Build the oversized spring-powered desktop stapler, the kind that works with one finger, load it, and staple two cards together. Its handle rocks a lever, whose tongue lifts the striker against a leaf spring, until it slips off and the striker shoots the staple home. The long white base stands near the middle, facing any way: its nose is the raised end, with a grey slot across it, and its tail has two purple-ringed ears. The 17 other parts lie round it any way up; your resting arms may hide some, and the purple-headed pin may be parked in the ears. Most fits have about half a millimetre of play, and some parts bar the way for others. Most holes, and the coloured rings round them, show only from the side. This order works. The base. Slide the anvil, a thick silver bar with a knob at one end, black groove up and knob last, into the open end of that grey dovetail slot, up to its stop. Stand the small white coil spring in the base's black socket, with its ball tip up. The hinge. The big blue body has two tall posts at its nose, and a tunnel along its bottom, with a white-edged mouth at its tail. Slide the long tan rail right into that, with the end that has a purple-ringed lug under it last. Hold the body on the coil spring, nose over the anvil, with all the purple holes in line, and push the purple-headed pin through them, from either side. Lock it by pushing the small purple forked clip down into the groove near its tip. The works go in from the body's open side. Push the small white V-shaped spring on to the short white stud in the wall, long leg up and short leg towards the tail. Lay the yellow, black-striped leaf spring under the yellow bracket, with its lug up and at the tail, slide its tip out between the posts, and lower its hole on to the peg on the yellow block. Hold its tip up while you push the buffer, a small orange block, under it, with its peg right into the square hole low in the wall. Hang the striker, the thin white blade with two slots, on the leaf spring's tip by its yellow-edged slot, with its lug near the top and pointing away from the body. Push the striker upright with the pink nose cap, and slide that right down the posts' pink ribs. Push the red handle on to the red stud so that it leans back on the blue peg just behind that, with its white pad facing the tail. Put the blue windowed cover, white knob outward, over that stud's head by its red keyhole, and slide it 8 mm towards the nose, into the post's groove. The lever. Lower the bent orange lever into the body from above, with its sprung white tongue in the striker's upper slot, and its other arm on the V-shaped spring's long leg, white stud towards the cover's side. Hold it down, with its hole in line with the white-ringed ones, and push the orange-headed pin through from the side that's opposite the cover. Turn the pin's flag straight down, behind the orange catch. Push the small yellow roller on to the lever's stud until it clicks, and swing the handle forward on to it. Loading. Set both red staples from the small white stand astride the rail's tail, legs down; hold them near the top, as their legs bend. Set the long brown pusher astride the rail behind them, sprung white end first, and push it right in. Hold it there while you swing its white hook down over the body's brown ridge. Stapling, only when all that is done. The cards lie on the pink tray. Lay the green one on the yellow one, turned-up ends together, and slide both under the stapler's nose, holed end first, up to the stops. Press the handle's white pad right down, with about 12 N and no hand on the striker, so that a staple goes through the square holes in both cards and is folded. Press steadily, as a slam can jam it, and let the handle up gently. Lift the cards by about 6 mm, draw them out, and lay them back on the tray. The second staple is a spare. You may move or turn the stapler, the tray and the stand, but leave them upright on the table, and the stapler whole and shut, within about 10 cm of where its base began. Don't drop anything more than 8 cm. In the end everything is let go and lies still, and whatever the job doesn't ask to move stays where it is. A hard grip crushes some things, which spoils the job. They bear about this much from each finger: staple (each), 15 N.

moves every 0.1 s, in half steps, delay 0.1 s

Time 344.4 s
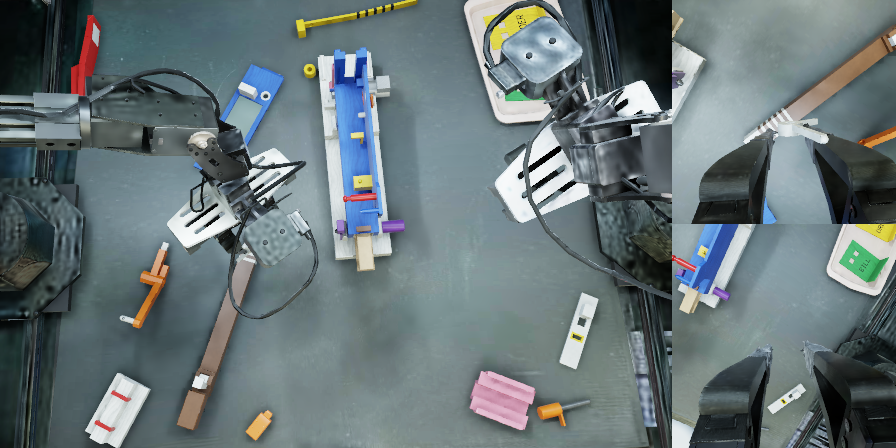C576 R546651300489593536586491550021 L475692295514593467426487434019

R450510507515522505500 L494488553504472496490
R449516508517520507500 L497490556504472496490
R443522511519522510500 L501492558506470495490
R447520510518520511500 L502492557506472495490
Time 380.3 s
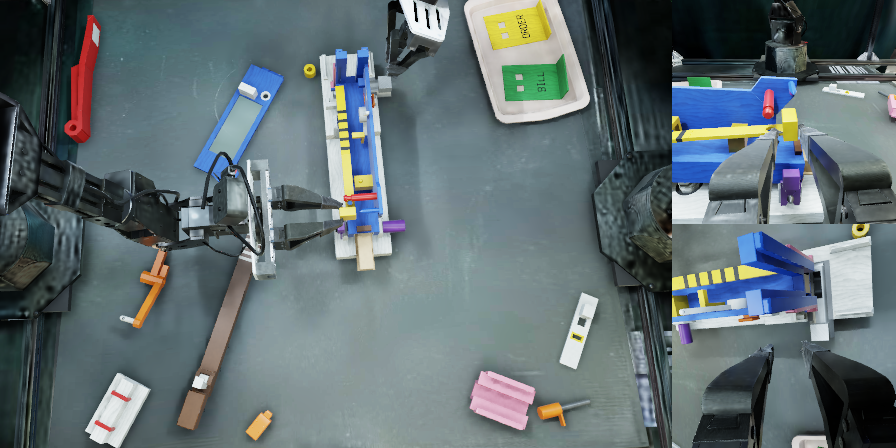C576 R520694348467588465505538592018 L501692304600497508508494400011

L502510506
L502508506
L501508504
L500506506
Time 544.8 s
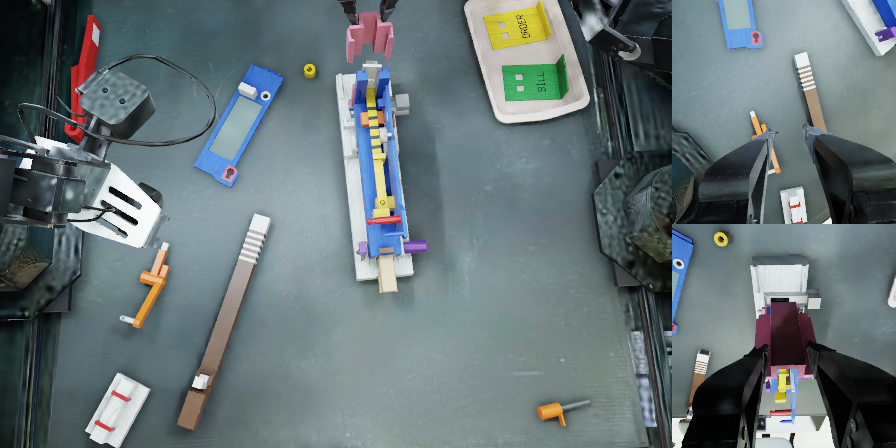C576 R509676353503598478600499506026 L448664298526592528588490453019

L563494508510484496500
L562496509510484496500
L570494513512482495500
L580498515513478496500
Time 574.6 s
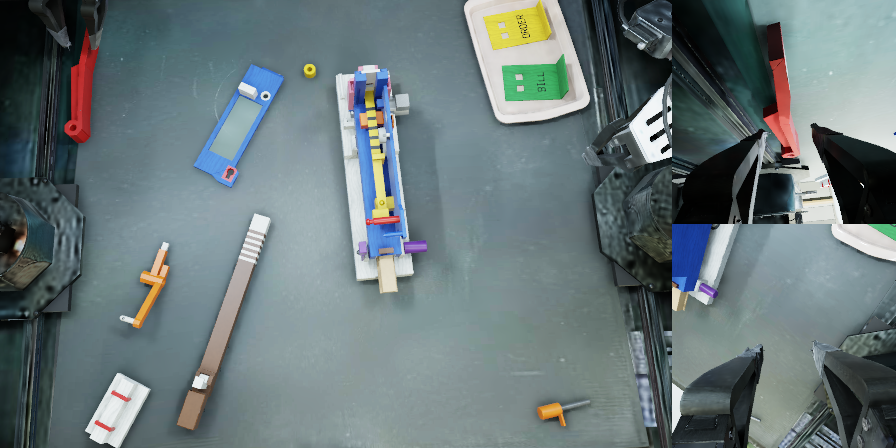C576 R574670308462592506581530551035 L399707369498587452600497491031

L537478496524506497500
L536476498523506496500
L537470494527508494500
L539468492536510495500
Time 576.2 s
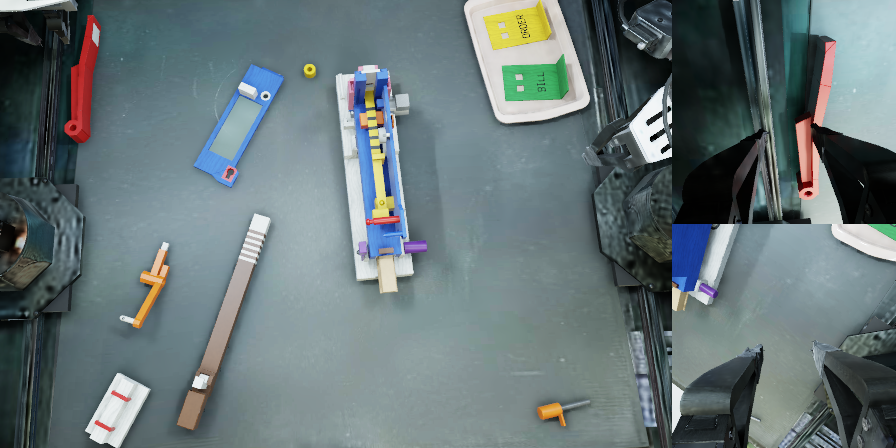C576 R574670308462592506581530551035 L391703369502600504600498503031

L578490492504528499500
L566492490503524500500
L554494492503520500500
L541496495503516500500
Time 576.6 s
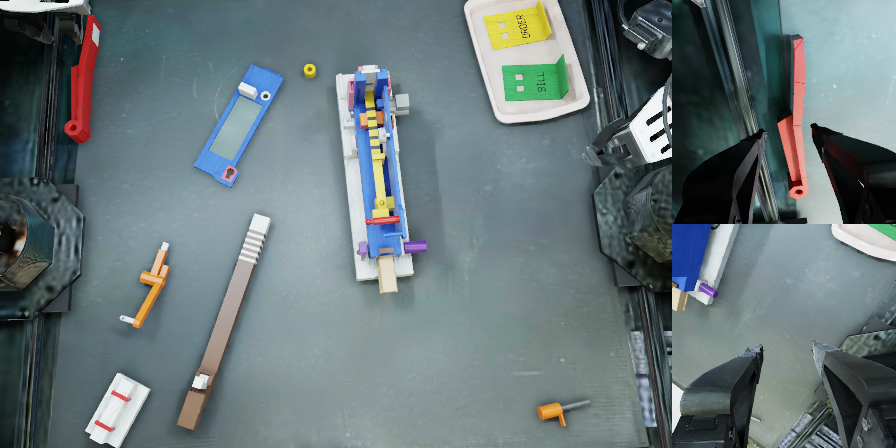C576 R574670308462592506581530551035 L397702368503600505600498495031

L530496497501510499500
L516496499
L508498500
hold
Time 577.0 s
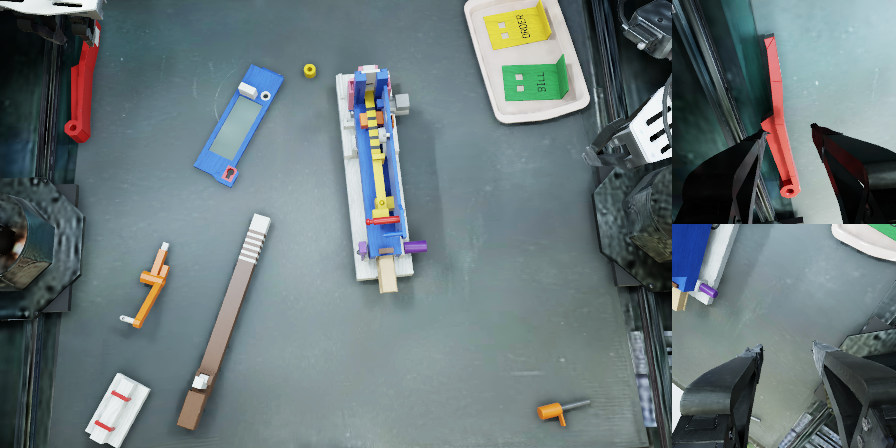C576 R574670308462592506581530551035 L400702368503600505600497491031

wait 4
L496510498499500501500
L493520495
L490526495496500504500
L489528491496498504500
L490532485494500505500
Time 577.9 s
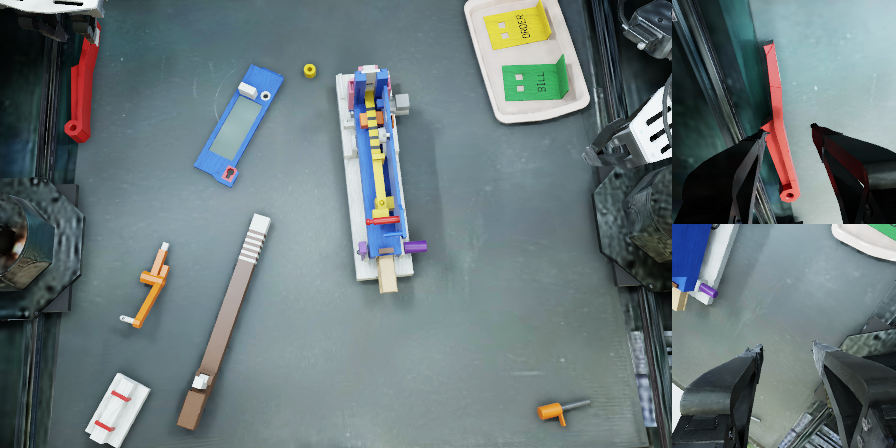C576 R574670308462592506581530551035 L400703369503600507600498490031

L490532485493500504500
L488534484491498505500
L488534487493498504500
L487534485493498504500
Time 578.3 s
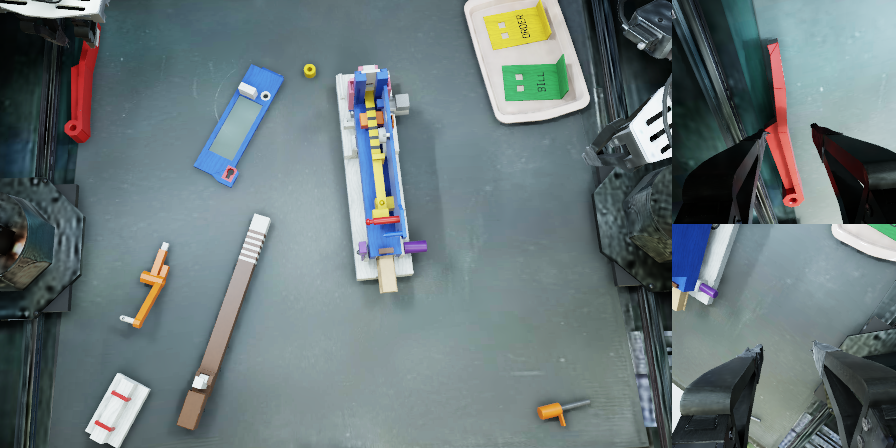C576 R574670308462592506581530551035 L400705369502600506600499491031

L490528485493500504500
L490524485493500504500
L490520485494498502500
L492518485494498502500
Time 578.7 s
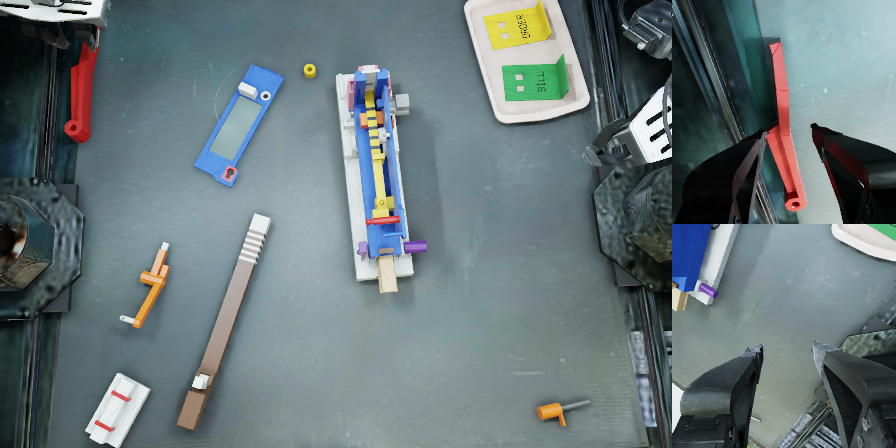C576 R574670308462592506581530551035 L399706369501600506600500490031

L492518485494498502500
L492518485494498502500
L495514491
L496508496
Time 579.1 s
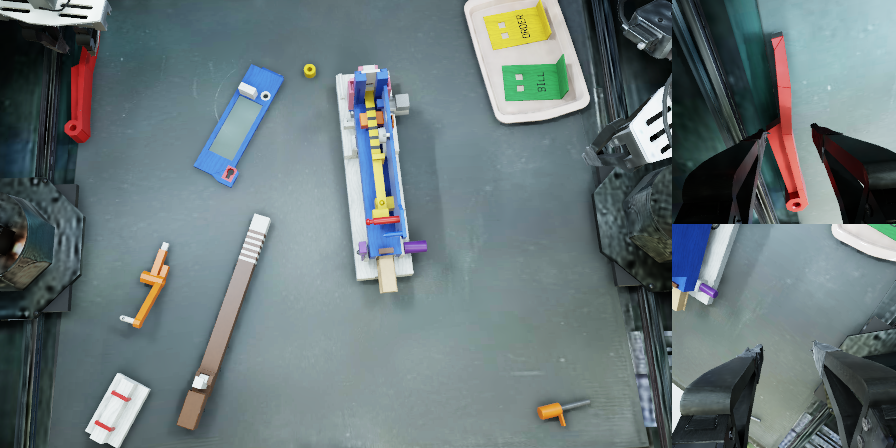C576 R574670308462592506581530551035 L399708367500600504600500491031

L496504498
L497502497
hold
hold
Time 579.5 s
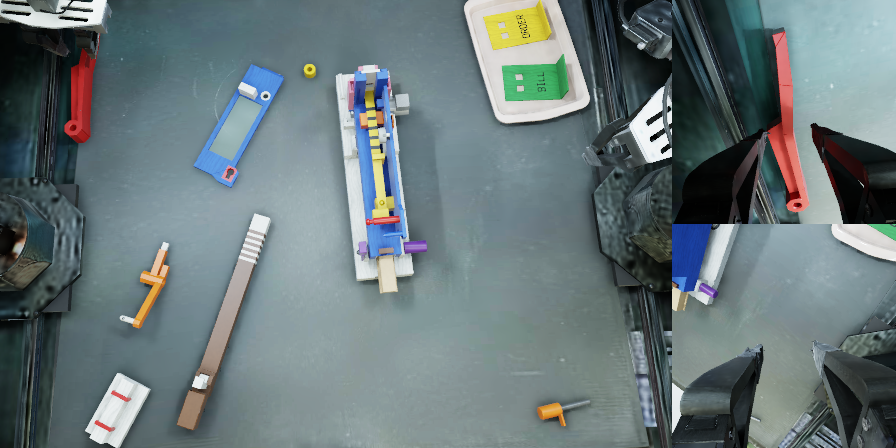C576 R574670308462592506581530551035 L398709367500600504600500491031

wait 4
L500512500
L501522499501502501500
L501526499
L503522500
L503520497
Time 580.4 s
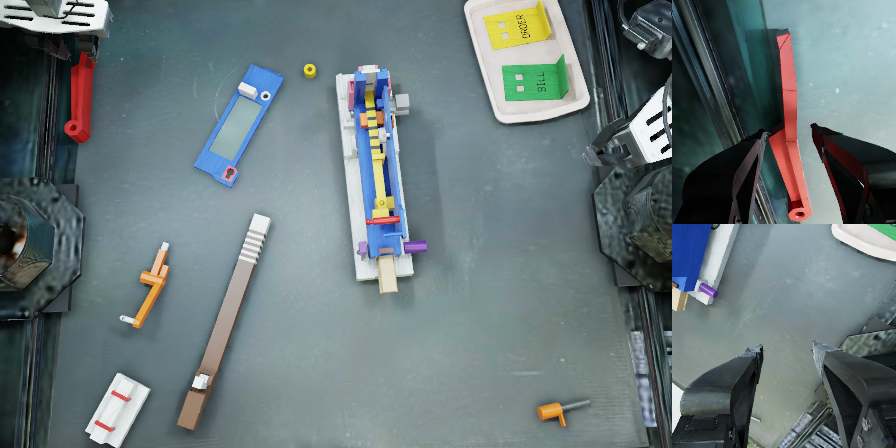C576 R574670308462592506581530551035 L398712367499600504600501491031

L504520496500502503500
L504518499
L504520499
L506516498
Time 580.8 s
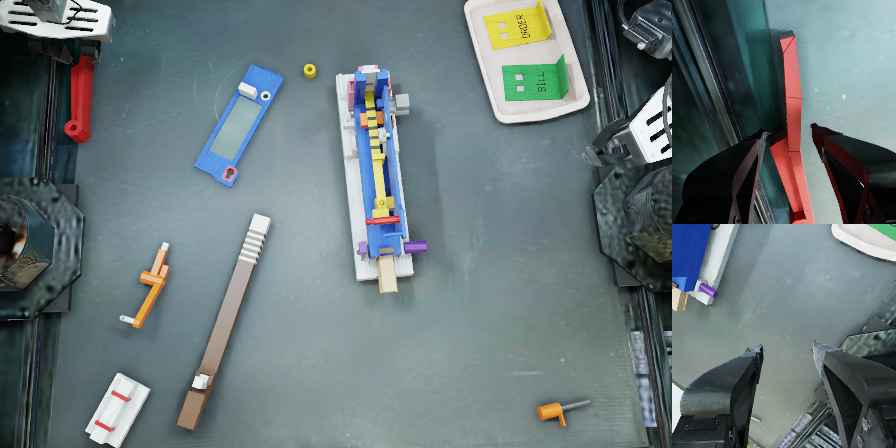C576 R574670308462592506581530551035 L397715367498600505600502492031

L506510498
L506504498
L506502498
L506502498
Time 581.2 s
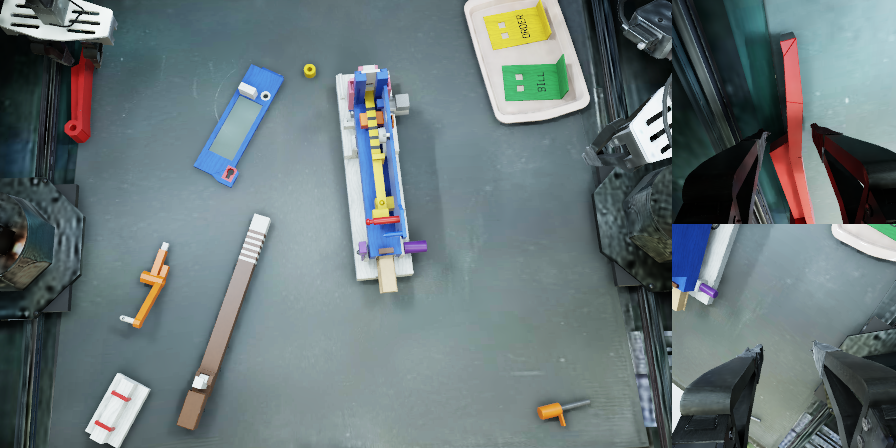C576 R574670308462592506581530551035 L397716367498600505600502492031

L504502496
L506500498
hold
hold
hold
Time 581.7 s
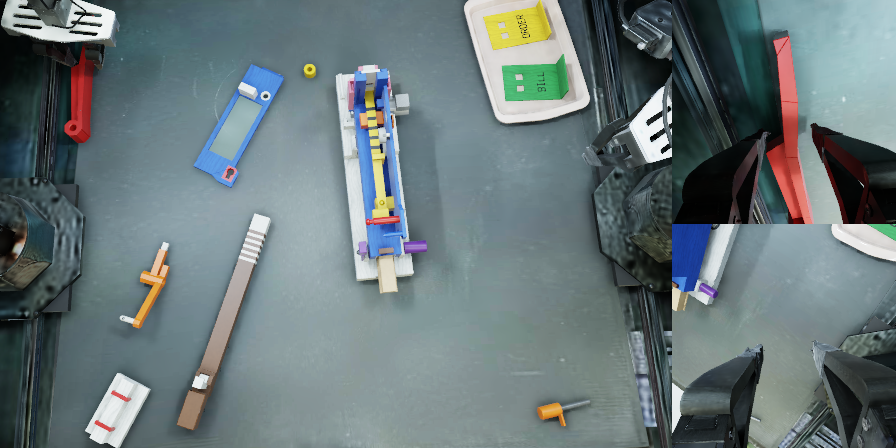C576 R574670308462592506581530551035 L398716367498600505600502491031

hold
L499502499500500500468
L500500500500500500468
L501500501500500500482
L501500501500500500490
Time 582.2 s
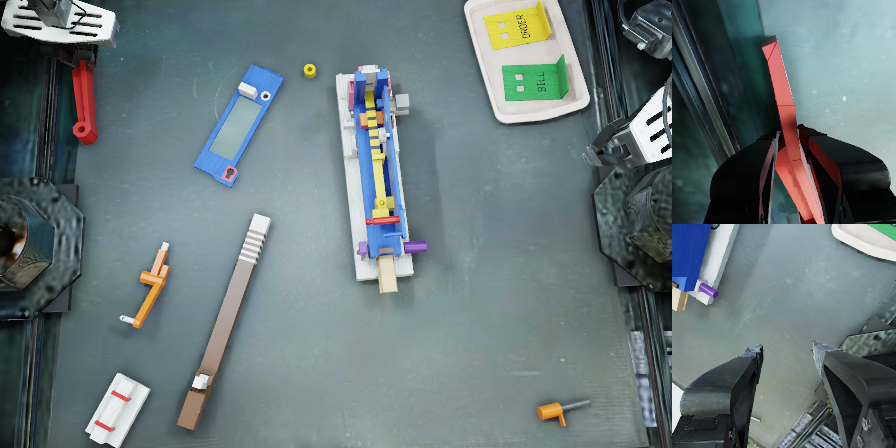C576 R574670308462592506581530551035 L398716366498600504600502491010

L501500501500500500491
L501500501500500500491
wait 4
R501486499502488496485 L504478496
R503474500503478492485 L510456494
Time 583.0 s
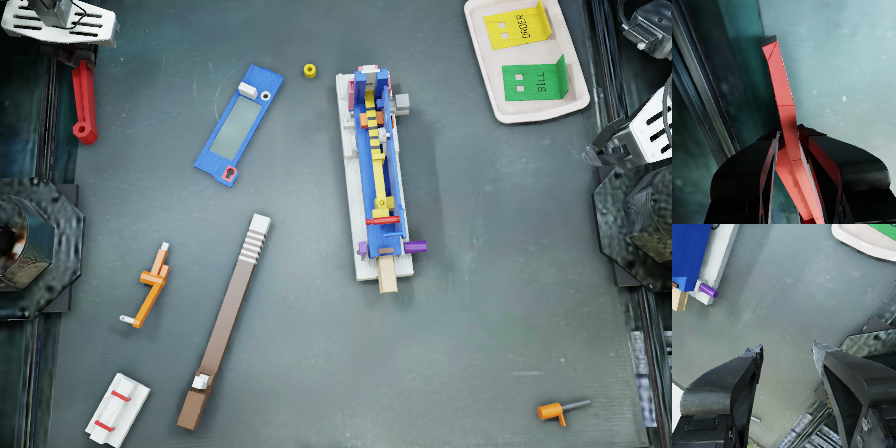C576 R574670308462592506580529553029 L398716366498600504600503491010

R497470500505470490491 L520438477
R493474501503470492500 L527426470507502496491
R490482501500472492500 L530430468507502496491
R487486504500472492500 L536442457512512492491
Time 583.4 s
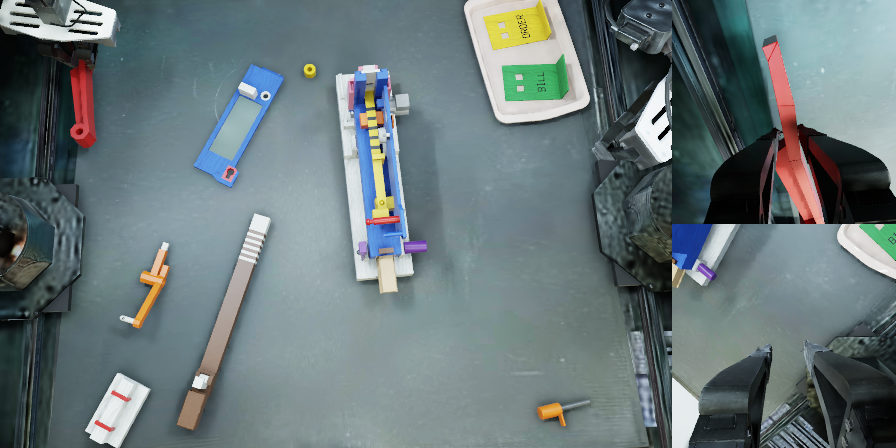C576 R574666309467594502570523568021 L402706361498600504599502490010

R483488502500470492500 L541450450516520491491
R484492501502474493500 L537460454516520491491
R479494500502470493500 L546466464518526487491
R474494501502462493500 L553472469521530484491
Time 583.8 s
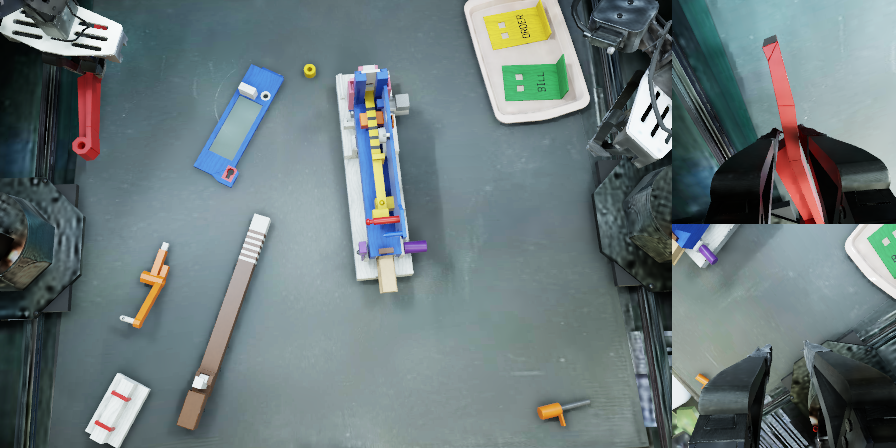C576 R572664310472596498558518579021 L410700354504599512597498478010

R470496503499458493500 L563474471524534482491
R469498504498458494500 L568476471524536482491
R464500505496458496500 L568476474522536480491
R463500504497456497500 L568476477522536480491
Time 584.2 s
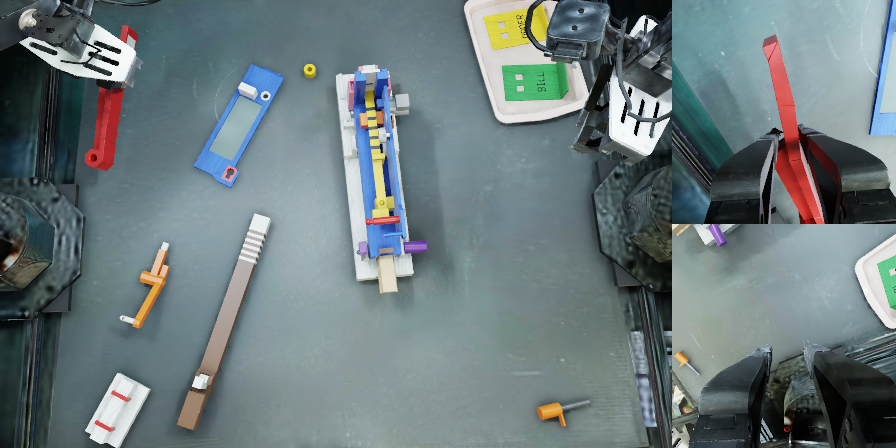C576 R567665311479597491535516592021 L422696350519596522590493457010

R463502504497456497500 L568476477522536480491
R464502502496456498500 L571476474522536480491
R463504504494458500500 L572476473523536477491
R462504502493458501500 L573476470523536477491
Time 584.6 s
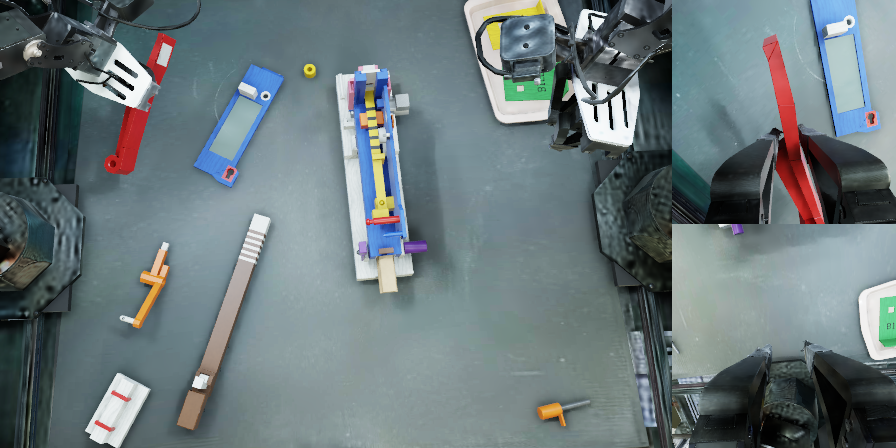C576 R561666313485598485508516598021 L435693347535589528577490437010

R462504502493458501500 L571472469523534477491
R460504503491456502500 L571470466523534477491
R460504503491456505500 L572470463524532476491
R462504502490458506500 L572468463523532474491
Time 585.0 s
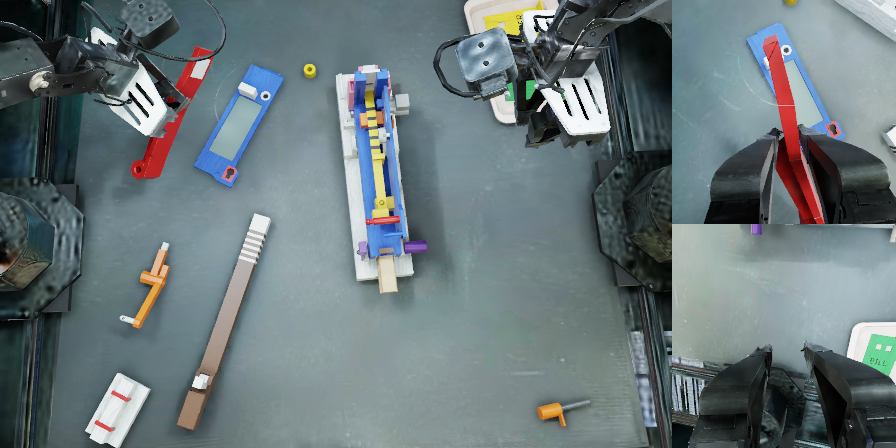C576 R555668315491597478480520596021 L448689342552580530561490421010

R475500499493474504500 L547476474517522483491
R475500499491474505500 L544474474517520483491
R470500500491468508500 L551472468517522480491
R476498500493474507500 L543476473515520484491
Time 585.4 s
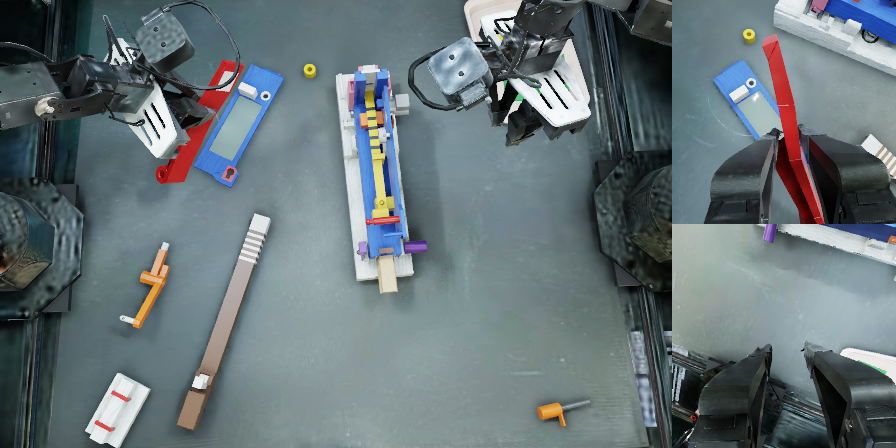C576 R549670317494596472461524589021 L458685337565571529547492412010

R476498500493474507500 L543474467515520481491
R470500500490468509500 L547472463518522478491
R475498499491476508500 L541476468515518481491
R476500497491474508500 L542474463515518481491
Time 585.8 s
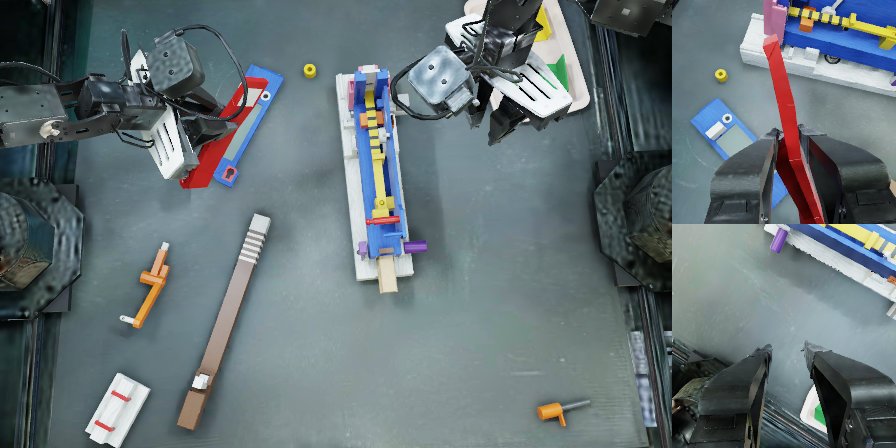C576 R544672318497595467446526580021 L467681330575561525534496406010

R472500498488470511500 L545472460518520478491
R477496499490474509500 L537478464515518484491
R476498497490476509500 L539476460517518483491
R472498498488470513500 L541474456520518480491
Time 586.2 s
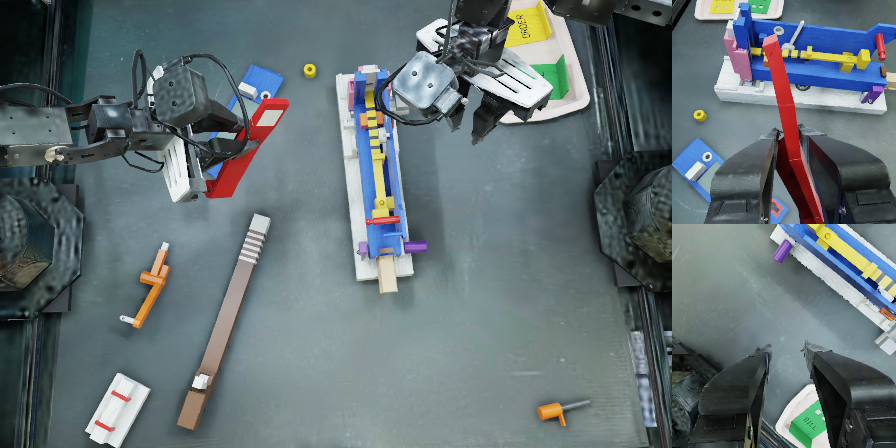C576 R540674319500593463433528569021 L474676324584551521524500403010

R477496499489474512500 L535476461518514481491
R476496497489476512500 L535474455517514480491
R473498497488472513500 L537472451517512477491
R478498496489476512500 L531476459514510480491
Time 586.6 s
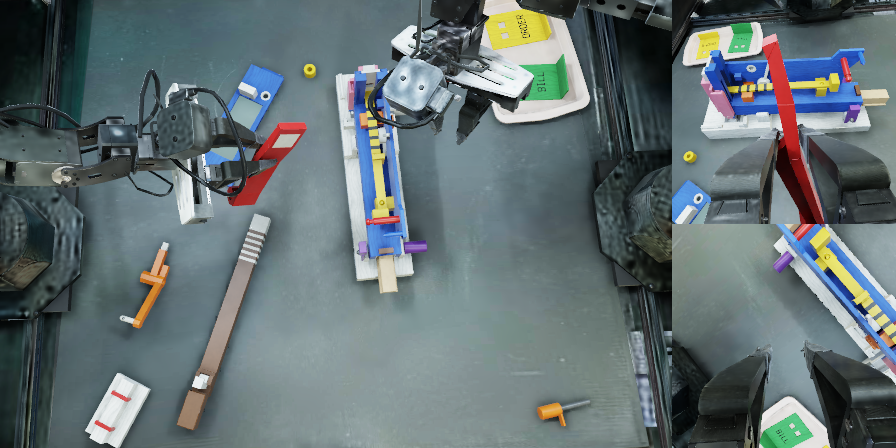C576 R534677319502590457420527554021 L482671316591537516514510401010

R478498496488476513500 L531474454515510478491
R475498496486470518500 L533472452521510476491
R479496497488476513500 L528476456517508480491
R478496496486476515500 L526474450518508478491
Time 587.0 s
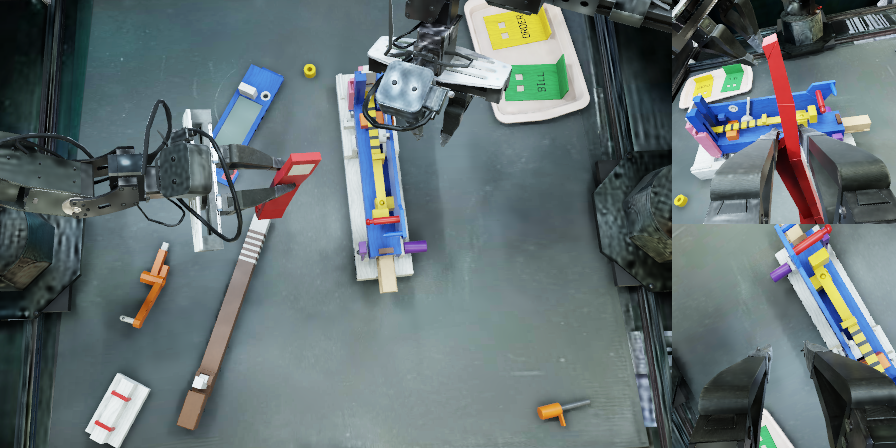C576 R529680320504588452411524538021 L488666306596524512508518402010

R476498494486472518500 L527474446523508474491
R479496495488478516500 L524476455521506479491
R481496493486478518500 L527476452521504479491
R481498493486476518500 L531476456520502477491
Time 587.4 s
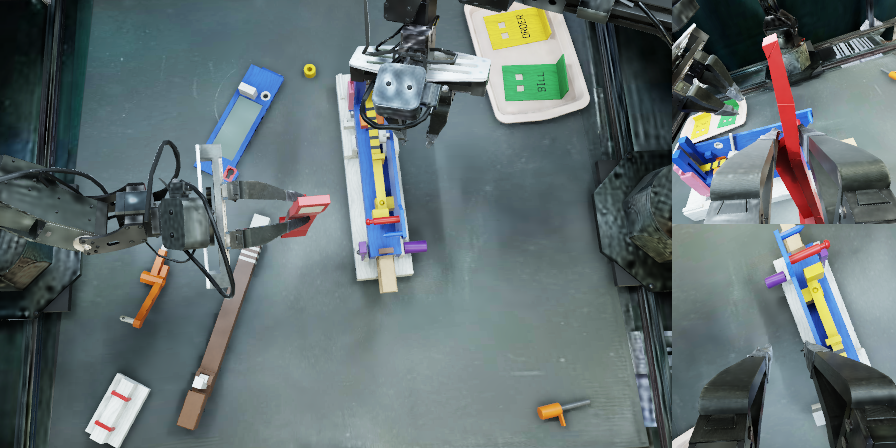C576 R525683319505585447404519522021 L492663297599512510506529405010

R483498493488478516500 L534474459517502477491
R484500491486478518500 L537478475512500484491
R487502488486480518500 L540480494508498488491
R488500489486482518500 L537484505505496490491
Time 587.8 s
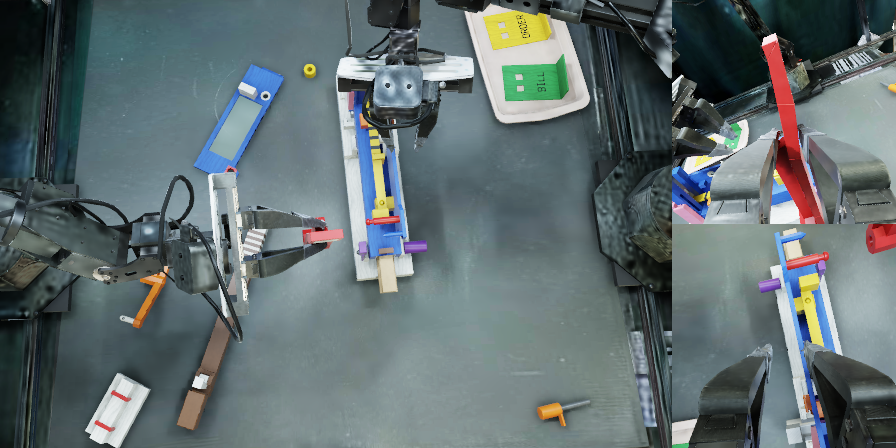C576 R521687318506581442401512507021 L498662291600503508507536407010

R492494491491486514500 L529484506503498492491
R495492491492490512500 L524482508503498495491
R496492490494492511500 L522482513500496494491
R498494489494492511500 L523484514
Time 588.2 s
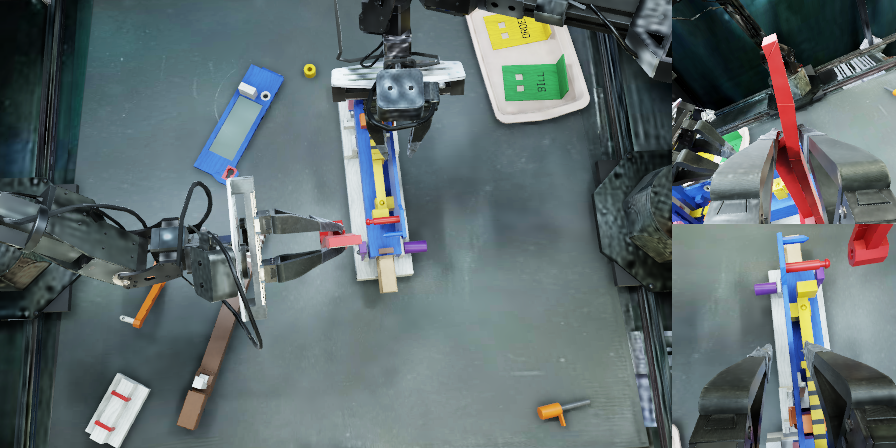C576 R519689318506579439400507499021 L502661290600501508507538408010

R499496487494490511500 L522486513
R501498486492490509500 L522484515
R504498486493492507500 L519486515
R505492488494496505500 L513486515
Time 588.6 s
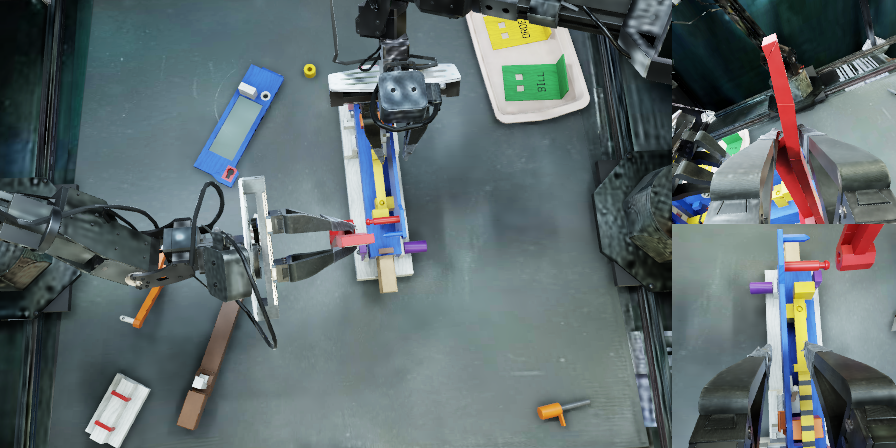C576 R518691317506578437400502493021 L505661290600501509508538408010

R506488489496498504500 L509488513
R508486491 L506486510
R506486489 L505484512
R506484492 L504484510
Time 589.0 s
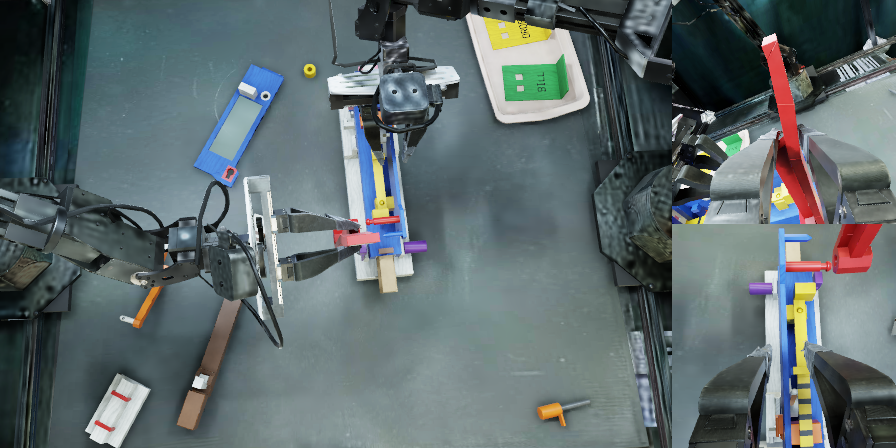C576 R518692317505577437400501493021 L505662290600501509508538408010

R505484490 L504484510
R506486492 L504484510
R503484495 L501490507
R501488499 L501492504
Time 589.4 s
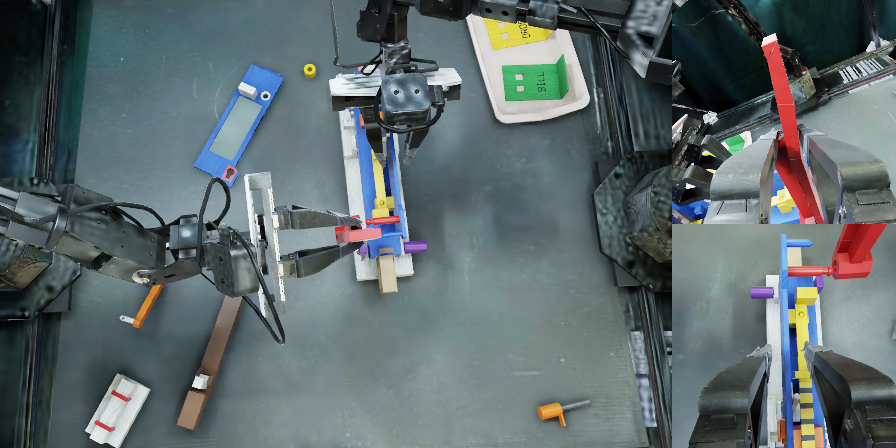C576 R519691316505576436400501493021 L506660292600500510509538408010

R501492499 L499494501
L499496501
hold
L499496499
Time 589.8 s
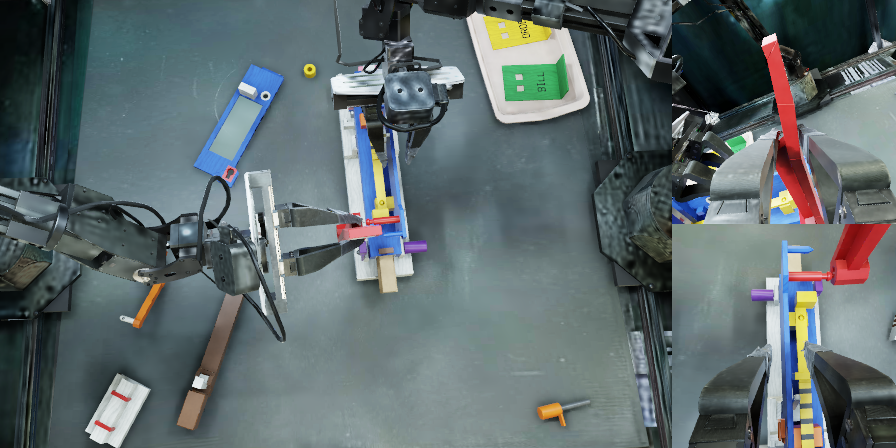C576 R519690315505577436400500492021 L506660292600499510510538408010

L499496501
L500496500
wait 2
R499508493
R501514486501500499500
R498516483503500497500
R500514479
R501510486
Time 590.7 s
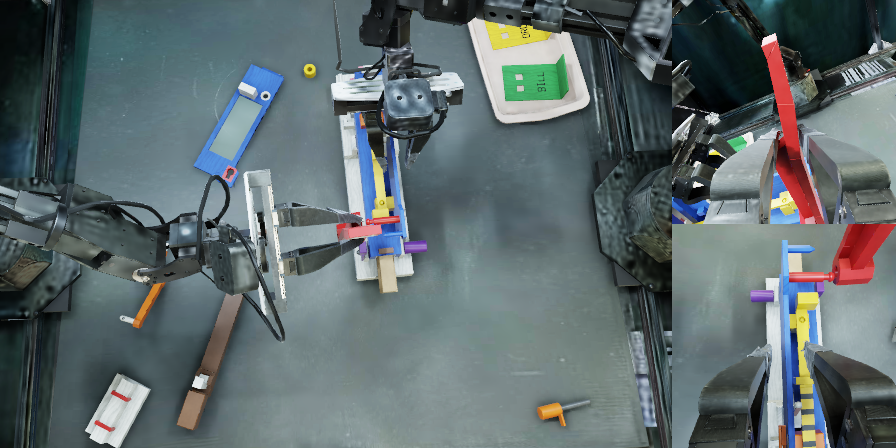C576 R519692314505577436400500492021 L506660292599499510510537408010

R501510489
R501512489
R501514486
R499512487
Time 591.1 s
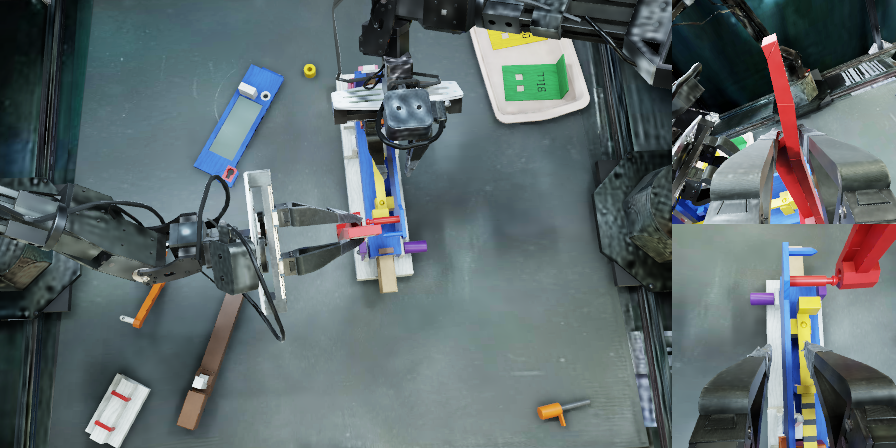C576 R519694312505577437400501493021 L506660292599499510510537408010

R499508490
R499504493
R499502493
R499500493
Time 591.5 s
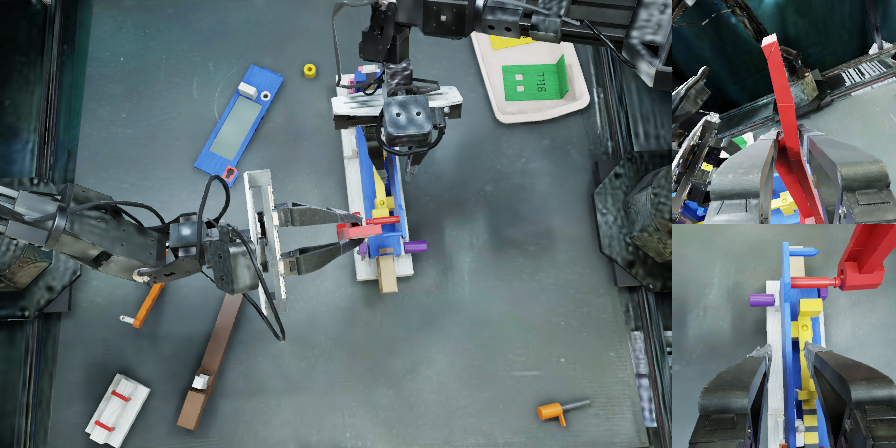C576 R519695311506577437400501493021 L506660292599499510510537408010

R499500496
hold
hold
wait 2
R500500500501502499480
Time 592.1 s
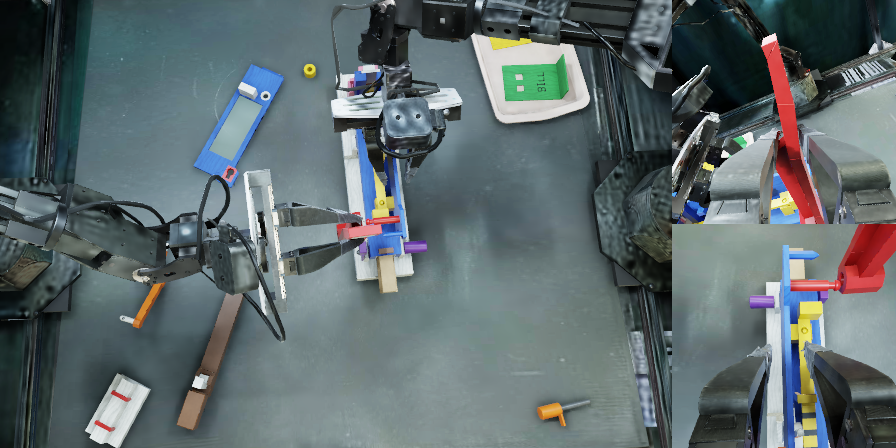C576 R519695311506577437400501492021 L506660292599499510510537408010

R500500500501502501480
R500500500500500500491
hold
hold
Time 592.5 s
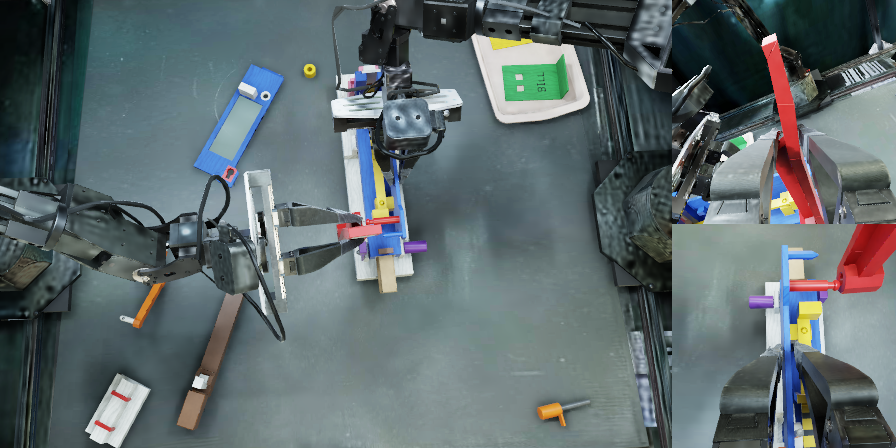C576 R519695311506577437400501493005 L506660292599499510510537408010

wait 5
L499498499508504500491
L497498497514506501491
L496496498518508500491
L496500504518506500491
L494504505514504501491
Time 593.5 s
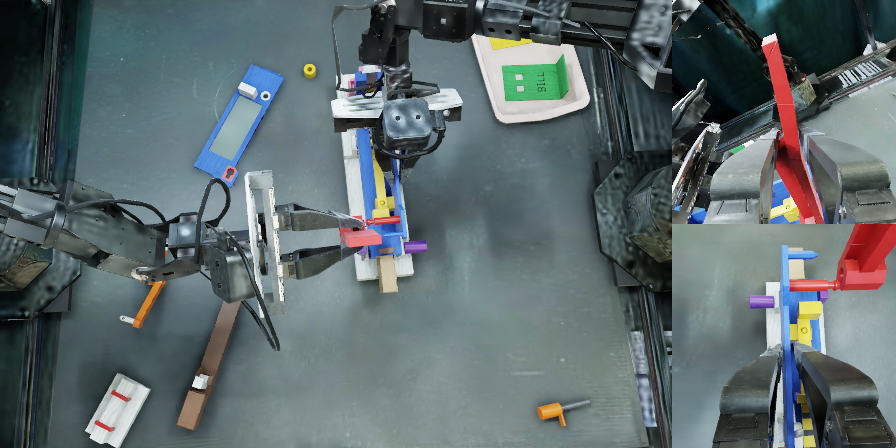C576 R519695311506577437400501493005 L506657290600497505506545411010

L494510505507500502491
L494510508
L494512508
L495512507
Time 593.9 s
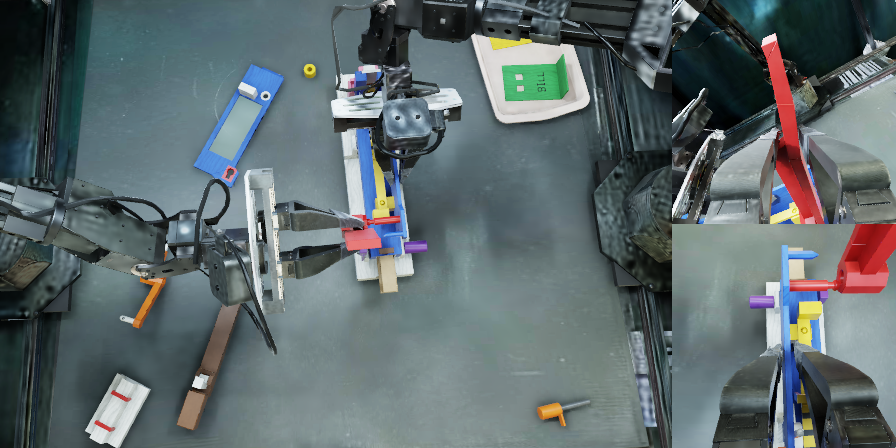C576 R519695311506577437400501493005 L506657290600497504505547412010

L494512508
L495508507
L497506505
L500504506
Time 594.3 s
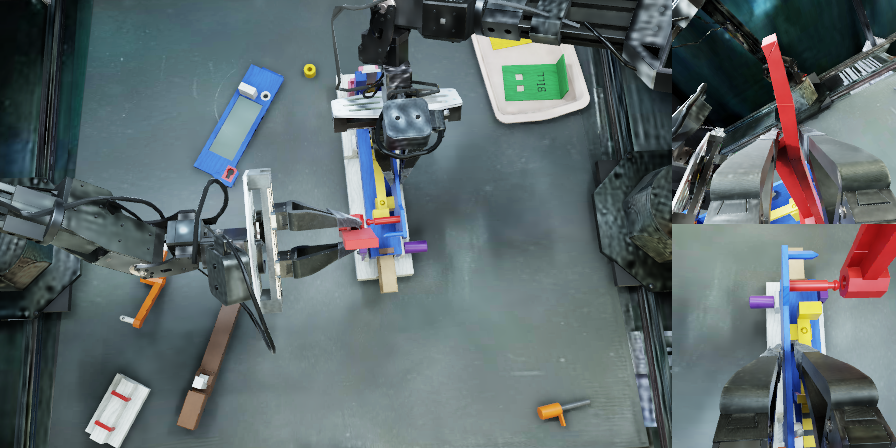C576 R519695311506577437400501493005 L506658291600498505505548412010

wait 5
L503502497
L504502499
L504502499
L504504499
L504504496
L504504496
L504504496
L504504496
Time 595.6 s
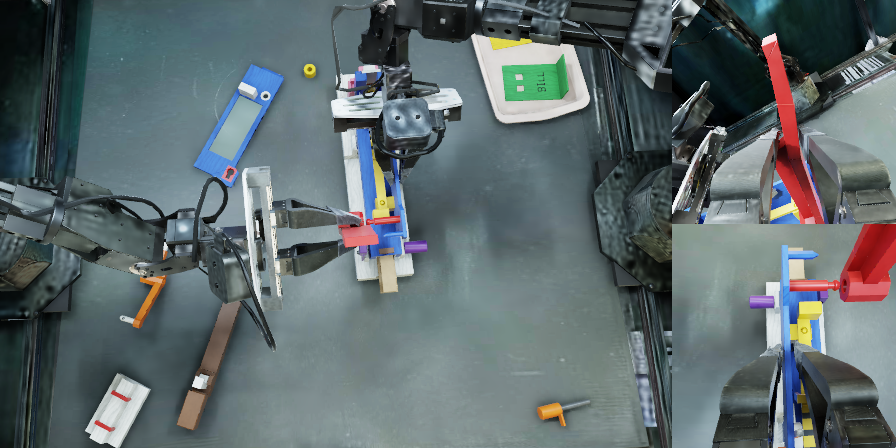C576 R519695311506577437400501493005 L506658291600497505506548412010

L504502499
hold
hold
L503498497
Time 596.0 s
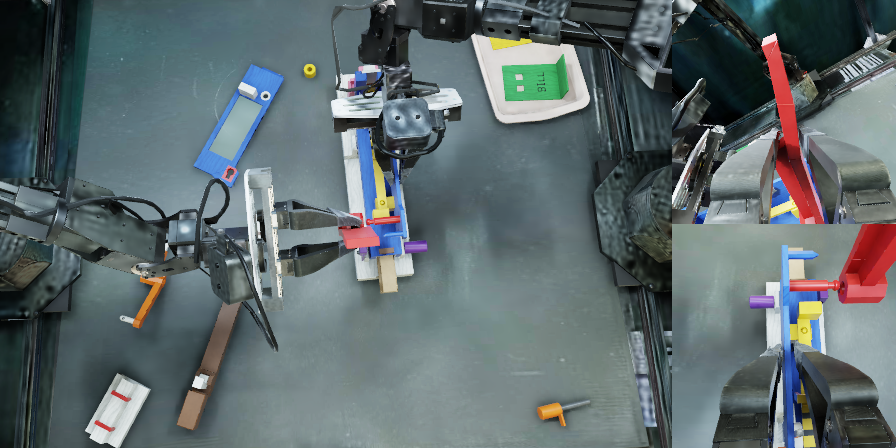C576 R519695311506577437400501493005 L506659291600498505505548412010

L501498499
L501496499
hold
hold
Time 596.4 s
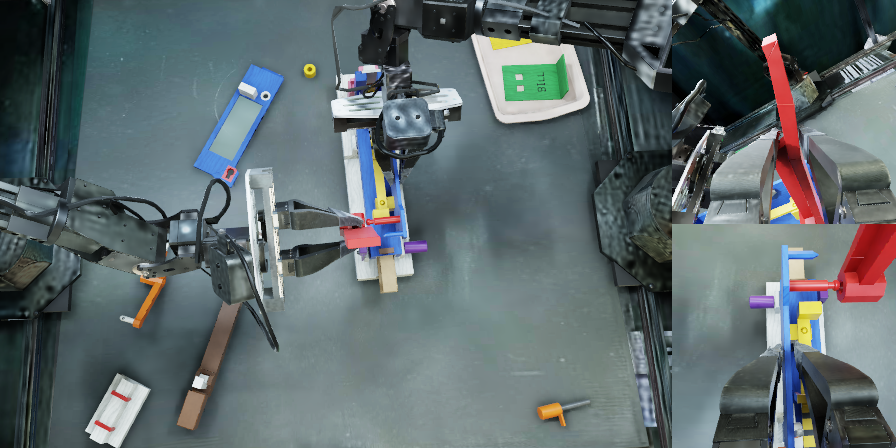C576 R519695311506577437400501493005 L506659291600498505505548412010

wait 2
L500500500501502501491
L503498500
L507498502
L512498505
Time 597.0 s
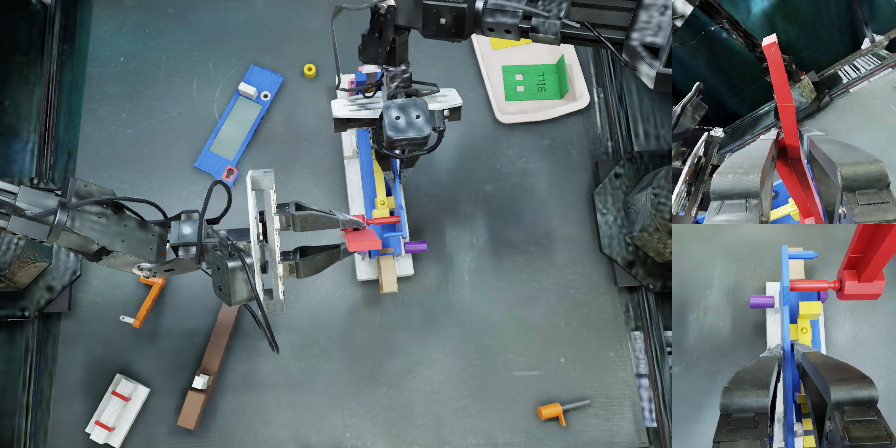C576 R519695311506577437400501493005 L507659290600498504504549413010

L515500505
L514502504
L510502502
L504502502
